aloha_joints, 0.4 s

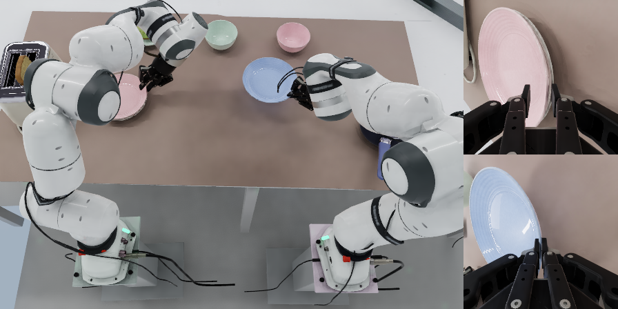R joints 20 -10 1 -150 87 163 -17, 479 -216 88, 44 50 -74, -49 -56 -67, 5. L joints -16 25 -14 -103 34 94 -60, 517 312 54, -21 63 -75, 26 -70 -66, 28. Camera -254 -12 1130, 43 0 -90, 3 -100 1
[-0.278, 0.434, -0.248, -1.805, 0.593, 1.642, -1.041, 0.32, 0.347, -0.167, 0.016, -2.626, 1.512, 2.838, -0.297, 0.06]

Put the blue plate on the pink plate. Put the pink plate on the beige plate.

[-0.280, 0.434, -0.249, -1.801, 0.591, 1.637, -1.041, 0.48, 0.347, -0.167, 0.016, -2.626, 1.512, 2.838, -0.297, 0.00]
